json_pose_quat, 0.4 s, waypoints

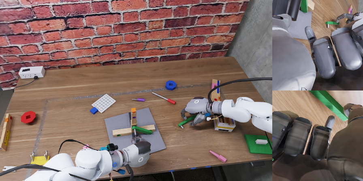R 496 -269 45, -1 1 -100, -93 -37 1, 23, tips -56 -149 229, -53 -178 229, -26 -147 132, -5 -150 127, 11 -158 120. L 375 11 119, 86 -6 -51, -3 -100 7, 29, tips -73 149 216, -72 186 217, -34 149 119, -14 153 120, 4 157 115. Camera 41 66 873, 64 -10 -76, -15 -99 0
{"right": {"position": [0.496, -0.269, 0.045], "rotation": [0.000, 0.828, -0.561, -0.006], "gripper": 0.023, "thumb": [-0.056, -0.149, 0.229], "index": [-0.053, -0.178, 0.229], "middle": [-0.026, -0.147, 0.132], "ring": [-0.005, -0.150, 0.127], "little": [0.011, -0.158, 0.120]}, "left": {"position": [0.375, 0.011, 0.119], "rotation": [0.039, 0.869, 0.002, 0.493], "gripper": 0.029, "thumb": [-0.073, 0.149, 0.216], "index": [-0.072, 0.186, 0.217], "middle": [-0.034, 0.149, 0.119], "ring": [-0.014, 0.153, 0.120], "little": [0.004, 0.157, 0.115]}}

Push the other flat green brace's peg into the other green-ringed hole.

{"right": {"position": [0.514, -0.271, 0.015], "rotation": [-0.002, 0.828, -0.561, -0.002], "gripper": 0.026, "thumb": [-0.056, -0.150, 0.229], "index": [-0.053, -0.177, 0.229]}, "left": {"rotation": [0.039, 0.869, 0.003, 0.493], "gripper": 0.032, "middle": [-0.034, 0.149, 0.120]}}
